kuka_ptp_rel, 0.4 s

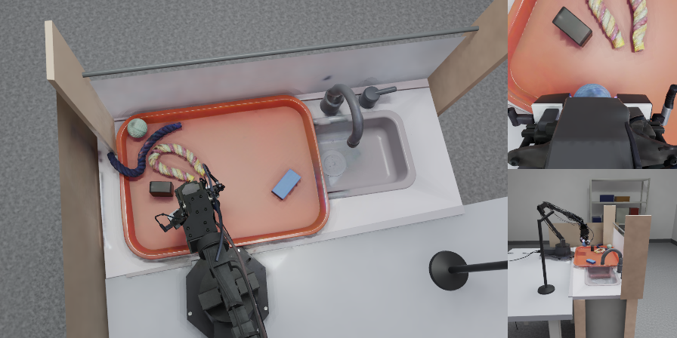R joints 18 -33 58 5 53 -20, 151 58 151, 16 11 -98, 58 -82 0, 36. Camera 0 1 947, 26 -7 -96, -7 -100 5

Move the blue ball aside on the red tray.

PTP_REL {A1 -5.35, A2 6.51, A3 2.09, A4 2.07, A5 -6.84, A6 -8.34}
GRIP(0.0)
